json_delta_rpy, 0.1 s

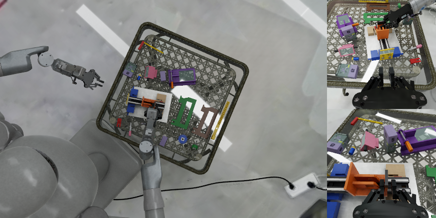R 493 -49 73, 71 50 -50, 57 -82 0, 14. L 382 197 184, 37 -79 -49, -91 -42 -1, 12. Camera 414 -191 1491, 7 7 -99, 71 -70 0

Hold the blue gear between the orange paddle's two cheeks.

{"right": {"position": {"x": -2.7, "y": -1.6, "z": 3.0}, "grip": 0.19}, "left": {"grip": 0.16}}
